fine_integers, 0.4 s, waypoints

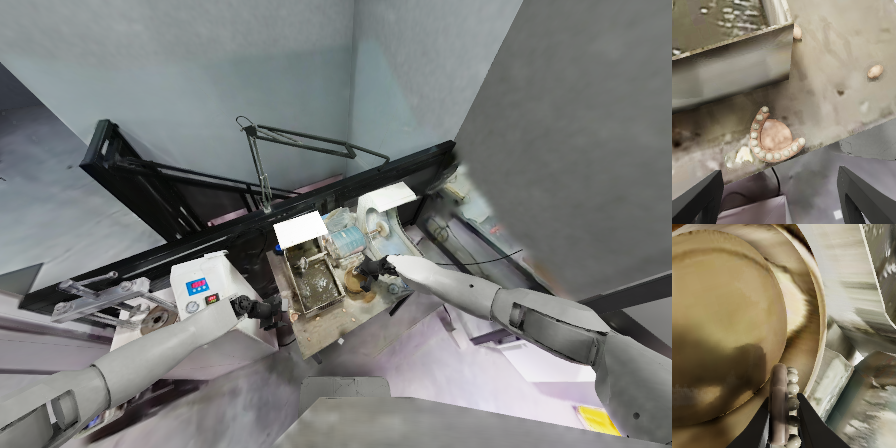R 567 -48 88, 27 59 -76, 29 70 65, 14. L 375 267 65, 6 -58 -82, -99 -12 1, 67. Base. Camera 159 59 935, 63 -1 -78, 0 -100 1
56740,-4815,8777,5585,27567,10096,1386,37480,26705,6516,19886,-17625,6259,6750,0,0,0

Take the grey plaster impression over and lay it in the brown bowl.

56274,-4479,7115,5601,27667,10102,2835,37627,26855,6489,20035,-17656,6225,6823,-59,0,-4
